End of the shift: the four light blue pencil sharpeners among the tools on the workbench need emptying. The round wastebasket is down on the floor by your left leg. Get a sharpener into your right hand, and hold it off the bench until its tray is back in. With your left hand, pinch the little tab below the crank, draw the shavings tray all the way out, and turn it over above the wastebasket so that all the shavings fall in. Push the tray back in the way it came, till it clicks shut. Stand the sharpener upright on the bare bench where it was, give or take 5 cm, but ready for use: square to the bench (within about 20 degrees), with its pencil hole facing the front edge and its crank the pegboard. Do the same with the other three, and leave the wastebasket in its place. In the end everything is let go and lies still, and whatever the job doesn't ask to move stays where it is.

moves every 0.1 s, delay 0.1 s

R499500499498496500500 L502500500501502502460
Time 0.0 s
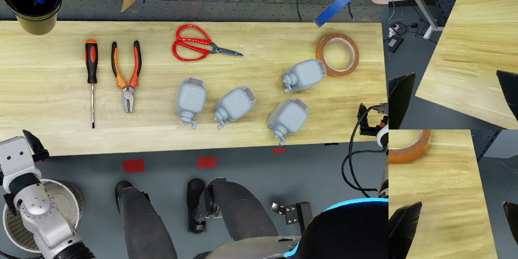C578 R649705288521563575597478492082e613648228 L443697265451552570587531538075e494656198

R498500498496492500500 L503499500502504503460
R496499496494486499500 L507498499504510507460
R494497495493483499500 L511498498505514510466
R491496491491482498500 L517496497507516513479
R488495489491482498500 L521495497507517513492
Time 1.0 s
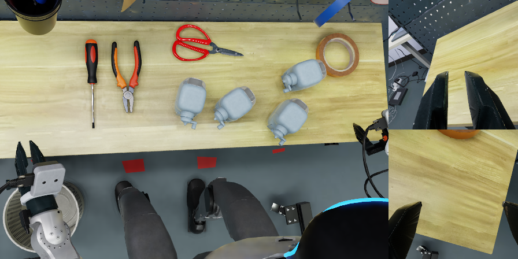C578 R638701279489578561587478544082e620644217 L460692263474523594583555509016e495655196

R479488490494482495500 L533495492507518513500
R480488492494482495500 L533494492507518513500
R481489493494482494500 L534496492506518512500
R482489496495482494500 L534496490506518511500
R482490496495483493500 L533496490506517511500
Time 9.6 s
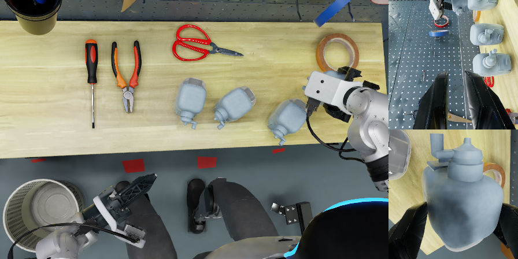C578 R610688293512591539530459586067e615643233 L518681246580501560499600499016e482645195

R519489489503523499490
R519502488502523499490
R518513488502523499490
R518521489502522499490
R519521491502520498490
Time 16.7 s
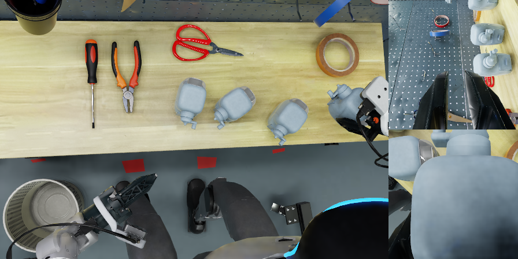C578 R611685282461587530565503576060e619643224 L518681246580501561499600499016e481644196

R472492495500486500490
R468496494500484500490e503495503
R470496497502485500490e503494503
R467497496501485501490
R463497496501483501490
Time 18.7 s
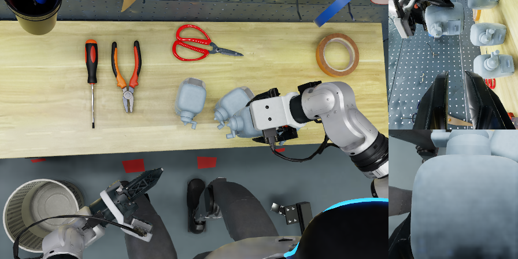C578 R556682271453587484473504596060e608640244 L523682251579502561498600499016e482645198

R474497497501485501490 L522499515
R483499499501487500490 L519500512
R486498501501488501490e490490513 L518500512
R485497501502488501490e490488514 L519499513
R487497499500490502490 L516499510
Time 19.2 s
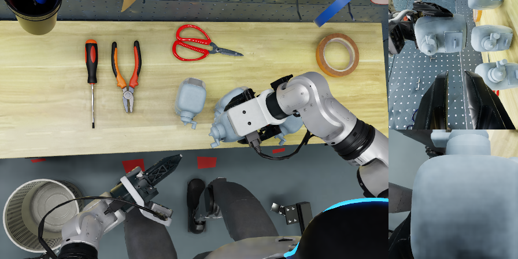C578 R550682270458587475455504589060e603639249 L531682257579502561498600499016e485649200

R490498499500494502490 L512499506
R491497501501494502490 L510498505
R492495502501494502490 L509497506
R492495502501493502490 L509497506
R492495502501493502490e494491508 L509497506
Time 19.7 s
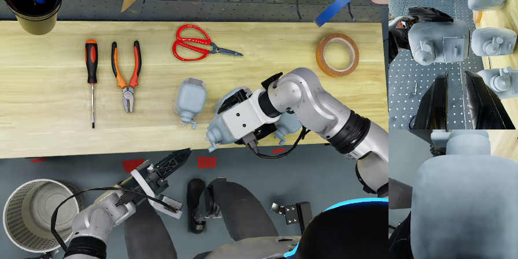C578 R548683269460587471447504585060e601636252 L535683259579503561498600498016e486651201

R492495502501493502490e494489509 L509498506
R492496501501494502490 L509498506
R494497501500497502490 L506497504
R494496502 L504498502
R493495503 L502498501
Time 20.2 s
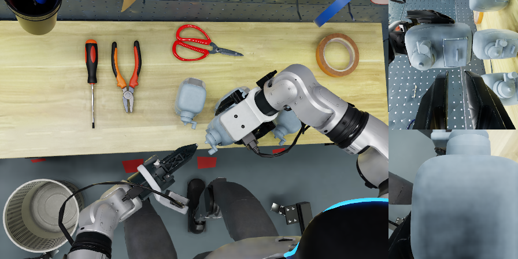C578 R548683269462587468442505582060e600635253 L537683260580502561498600498016e487652202

R493494503 L502497501
R493494503 L502497501
R495495503 L502497501
R497497503 L502498501
R498498502 L502498500
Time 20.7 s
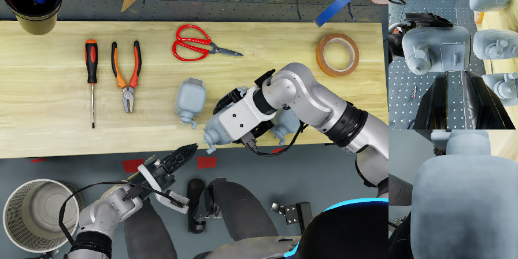C578 R546682269460586469442503581060e599634254 L537682261580502560499600498016e487652202

L501499500
hold
hold
hold
L504501504499502501500
L508501507498503501500
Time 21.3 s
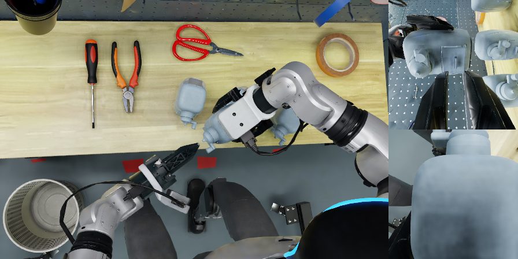C578 R546682270460586469442503581060e599634254 L538682262580502560498600499016e488653203

L509501509498503501500
L508501506498502501500
L507501505498502501500
L505501503
L505499504
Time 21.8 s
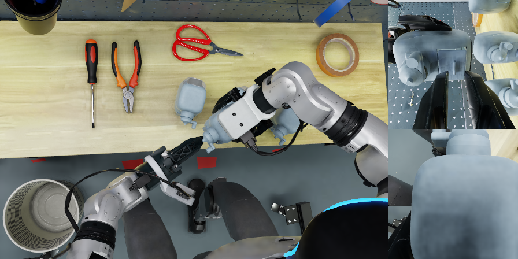C578 R546682270460586469442503581060e599634254 L541682264582504557497600497016e488654206

L506500504
L507500505
L505500503
L502500502
hold
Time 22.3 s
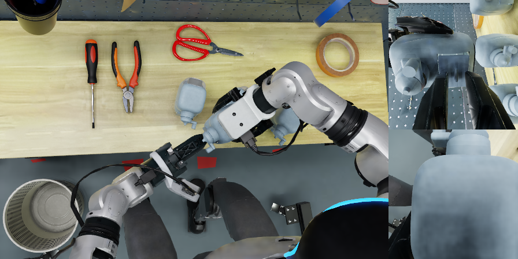C578 R546682270460586469442503581060e599634254 L543682265582505557497600497016e489655207

hold
hold
L500500501500500500484
L500500501500500500484
L500500500500500500495
hold
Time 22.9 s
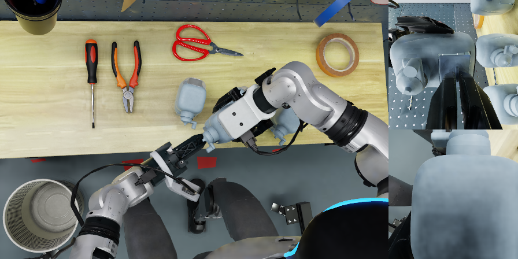C578 R546682270460586469442503582060e599634254 L543682265582504557497600497004e489655207

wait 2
L498498499
L496496497500499499497
L495495496500498499497
L493495496
R502501501 L491496495500498500497
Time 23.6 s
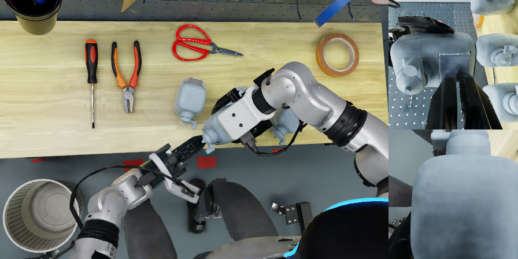C578 R545681269460586468441503581060e599634254 L542682264581505558497600496004e488654205

R503501502 L489497494
R504501503 L486497492
R502501501 L483499490
L478500486
L474500484501501500497
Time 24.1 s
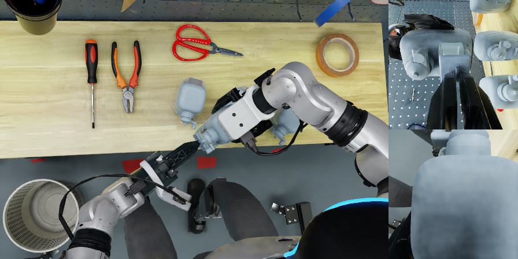C578 R546681269459586469442502581060e599634254 L535681260581504559498600495004e485650202

L469500480
L467500477
L465499476500498500497
L465498477500495500497
L472498483500495500497
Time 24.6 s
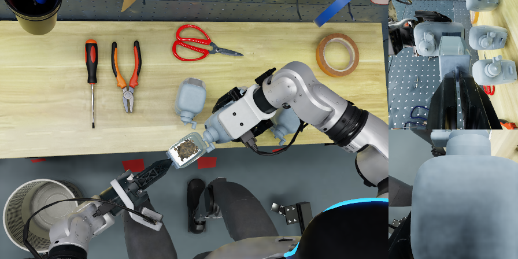C578 R546681270460586469442502582060e599634254 L521681251579505561499600494004e481645197

L474504487499490501497
L474510488497485502497
L470514487495480503497
L469513488495479502497
L468513488495479502497
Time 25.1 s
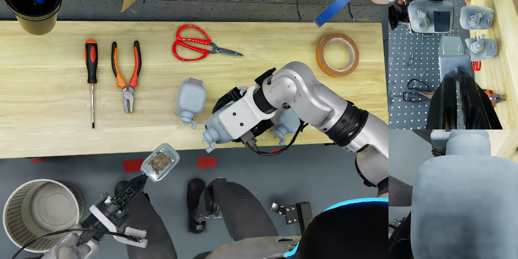C578 R546681270460586469442502582060e599634254 L511686246564510576499599488004e483642191

L468514487494479502497
L468514486494478503497
L468515486494478503497
L468516485493479503497
L467516484493479503497
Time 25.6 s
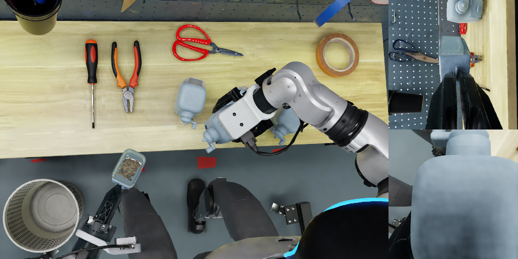C578 R546681270460586469442502582060e599634254 L498693242533519592502598479004e488642185

L468516482493479502497
L468516482493478502497
L468516481492478503497
L467516480492479503497
L467516480492479503497
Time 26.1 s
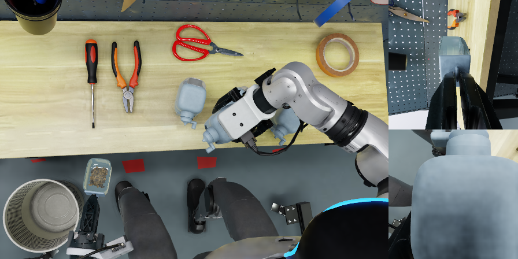C578 R546681270460586469442502582060e599634254 L487699238505528596508596472004e492644182

L467516479492479503497
L468515480492478503497
L468515480492478503497
L477510484494486502497
L478508485495488502497
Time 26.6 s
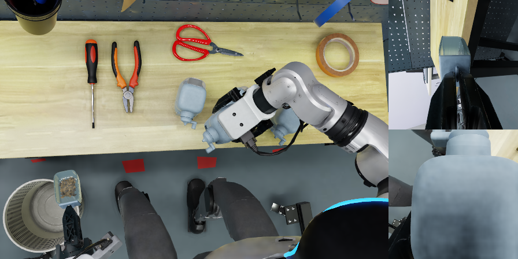C578 R546681270460586469442502581060e599634254 L474706232475537590516593466004e496647181

L480509485494488502497
L479509484494487503497
L485505487496491502497
L487504488497493502497
L488504488497493502497
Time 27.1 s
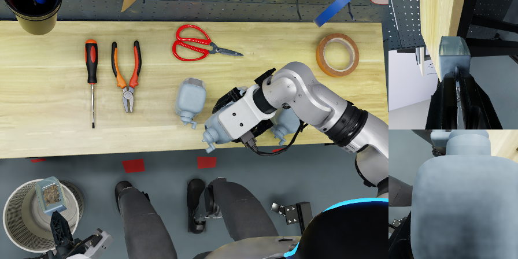C578 R546681270460586469442502581060e599634254 L468709230463540584520591465004e498648182

L488504488496493502497
L488504488496493502497
L489503489497494502497
L490503489497494502497
L489503488496494502497
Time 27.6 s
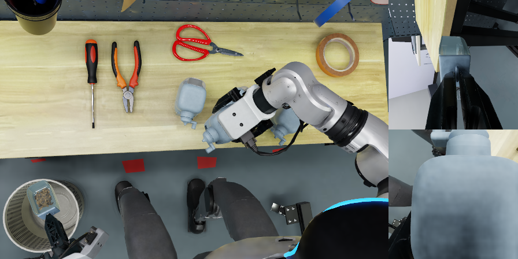C578 R546681270460586469442502581060e599634254 L465711228455543578523590464004e498649183

L492502490497496502497
L494500492509488483497
L496500492521479465497
L497498492529473452497
L495496492532471450497
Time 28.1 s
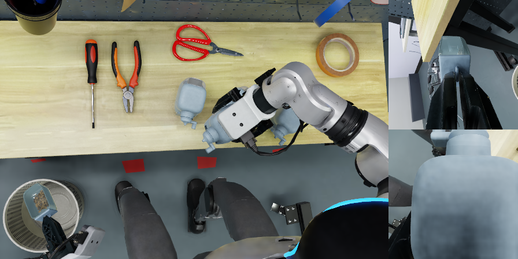C578 R546681269460586469442502581060e599634254 L464713228455545577559580488003e500652186

L494494491532470450497
L493492488532469451497
L492490485531468453497
L487489487531467454497
L488490496533469452497
